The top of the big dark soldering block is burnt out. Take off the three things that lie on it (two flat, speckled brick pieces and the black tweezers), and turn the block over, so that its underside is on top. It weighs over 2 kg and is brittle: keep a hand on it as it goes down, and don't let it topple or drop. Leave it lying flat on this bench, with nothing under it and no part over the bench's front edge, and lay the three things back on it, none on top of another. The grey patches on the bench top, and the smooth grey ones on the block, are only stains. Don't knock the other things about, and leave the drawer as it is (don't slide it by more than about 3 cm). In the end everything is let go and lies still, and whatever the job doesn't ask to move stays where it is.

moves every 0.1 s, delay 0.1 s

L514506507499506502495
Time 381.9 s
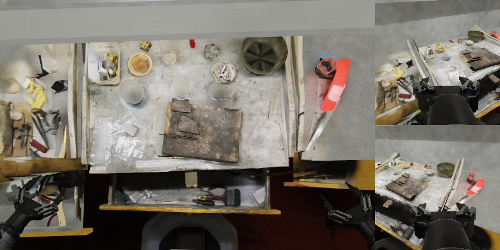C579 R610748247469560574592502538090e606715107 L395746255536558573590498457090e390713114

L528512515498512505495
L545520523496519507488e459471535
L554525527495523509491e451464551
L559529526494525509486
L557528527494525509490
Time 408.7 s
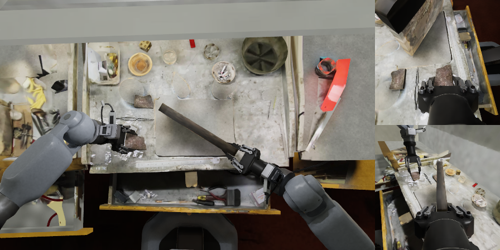C579 R528758281440562550556488582028e635723177 L451789289542591497492500400055e373686221

R500497501481523518490
R499498500484522518490
R500501497486521519490
R502504495487522520490
R503510492488522522490
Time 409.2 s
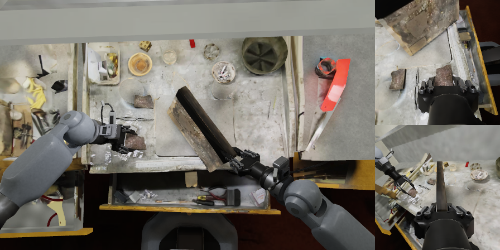C579 R528760278439559553579537549028e638711176 L451789289542591497492500400055e373686221

R504514489490521523490
R505520486491520524490
R504525483492519525490
R503531481493518527490
R502535480494517529490
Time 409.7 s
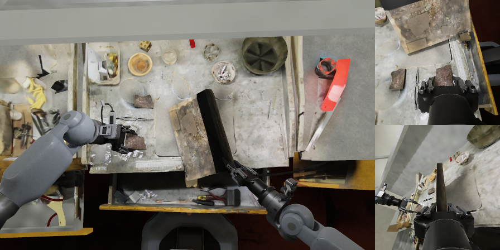C579 R530770271438541567564576512028e639702168 L451789289542591497492500400055e373686221

R500539481495514529490
R499541482497512528490
R498537486498509524490
R497532489499507520490
R497525493501505515490
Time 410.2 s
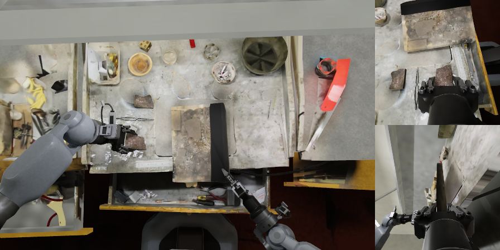C579 R530788263440518578524597496028e635721164 L451789289542591497492500400055e373686221

R498521495501504512490e482535483
R499515497500502509490e486525487
R499511499500501507490
R500509500501501504490
R499509500502500503490
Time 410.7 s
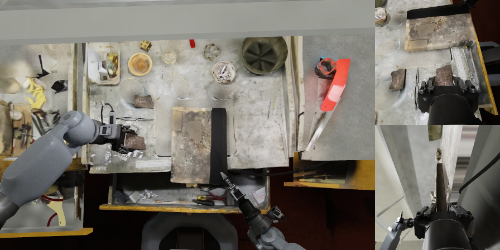C579 R529798260443505582503600496028e627737158 L451789289542591497492500400055e373686221

R499508500503500502490
R500507500503500501490
R499504500
hold
hold
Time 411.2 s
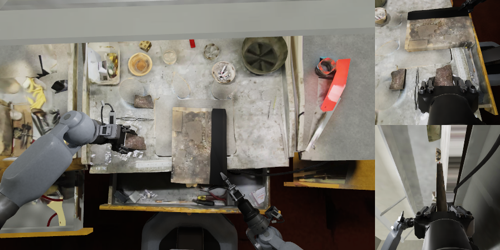C579 R529802260443501582501600500028e625741157 L451789289542591497492500400055e373686221

hold
R499500500500500501519
R499500500500500500519
R499500500500500500516
hold
hold
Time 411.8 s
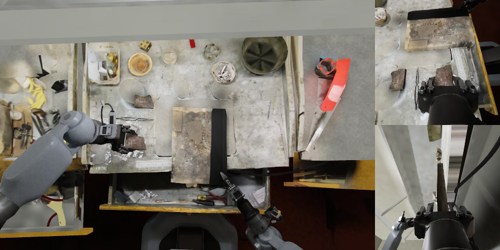C579 R529801260443500582500600500046e625741157 L451789289542591497492500400055e373686221

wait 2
R508501488
R516501477
R523503467499499498500
R524502462498499498500
R499503469493491489485
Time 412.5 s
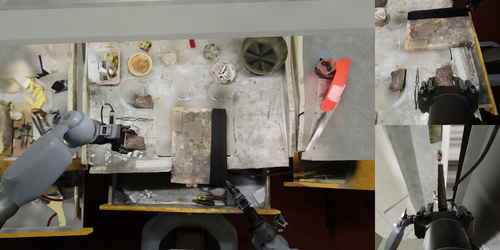C579 R535801250442500582501600500046e628734155 L451789289542591497492500400055e373686221

R471504478489483479485
R459494489490481478475e515466516
R455492491490481479483e509479512
R459492500492483481481
R465491509493486484488
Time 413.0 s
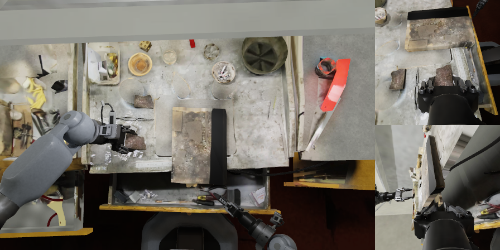C579 R521805241429540558540591486016e635720161 L451789289542591497492500400055e373686221

R480493518497492492487
R492493524501498499494
R502500518
R502498512
R501497509
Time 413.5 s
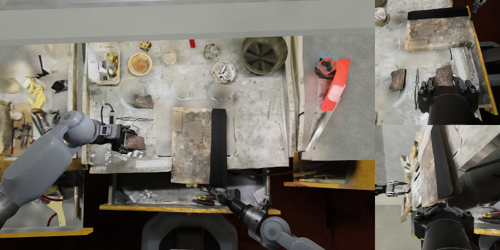C579 R514802248428550549550585487000e634725165 L451789289542591497492500400055e373686221

R501498509
R501498510
R502498513
R503497517
R504497521
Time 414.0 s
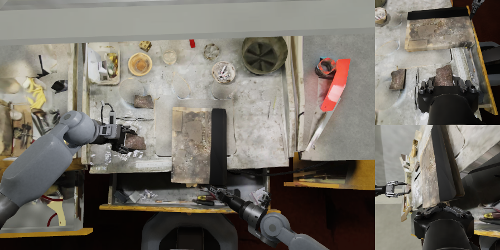C579 R513802250428551547551585486000e633727165 L451789289542591497492500400055e373686221

R505496522e496510500
R506496522e496510499
R505496521
R505496521
R505496522 L514500504500498500490
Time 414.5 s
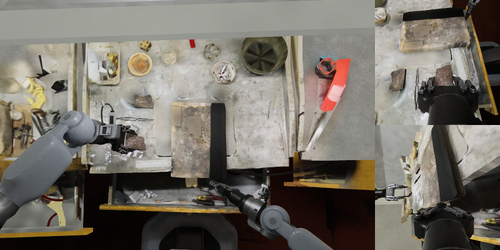C579 R513801255428551547551585486000e632731166 L451789289542591497492500400055e374686222

R506496523 L528500508
R505496522 L547500511500498500490
R505495522 L556501515500496500490
R505495522 L561500515500497499490
R506495522 L560500516500496500490
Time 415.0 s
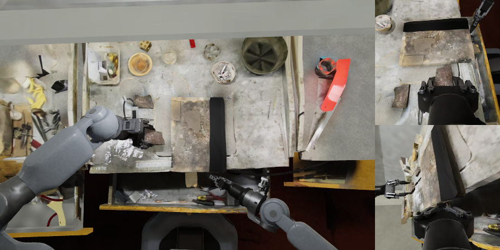C579 R513801261428551547551585486000e630734168 L471789294542591499497500400055e382686233

R505495522 L559500517500496500490
R505495522 L559500516500497500490
R505495522 L544501514500497500490e533496525
R505495522 L532500510e526492518
R505495517 L511500508
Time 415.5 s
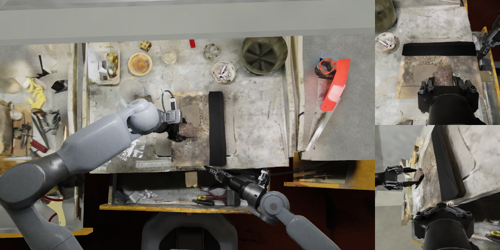C579 R513801267428551547551585486000e629737170 L499789300543590501502499400055e399688248

R505496513 L502500505
R505497509 L497500503
R505496509 L498500501
R505496509
R505497509 L498500501
R504497509 L498500501
R505496509
R505496509
